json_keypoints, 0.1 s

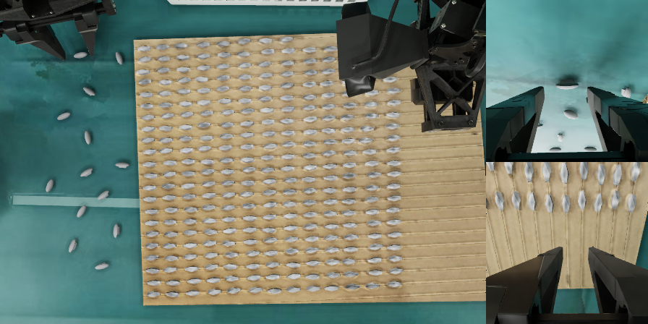R 132 -181 77, 1 0 -100, 100 5 1, 14. L 183 255 23, -36 -7 -93, 20 -98 -1, 29. Camera -5 10 686, 5 3 -100, 1 -100 -3
{"right": {"points": [131.5, -180.5, 197.2, 115.4, -182.0, 77.1, 149.6, -180.2, 77.4]}, "left": {"points": [226.1, 263.4, 134.9, 187.9, 231.4, 23.1, 178.2, 279.4, 23.3]}}

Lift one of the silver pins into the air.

{"right": {"points": [131.7, -180.6, 202.2, 116.1, -180.1, 82.0, 149.9, -178.5, 82.4]}, "left": {"points": [227.4, 263.6, 132.7, 188.4, 231.7, 21.2, 179.3, 278.8, 21.2]}}
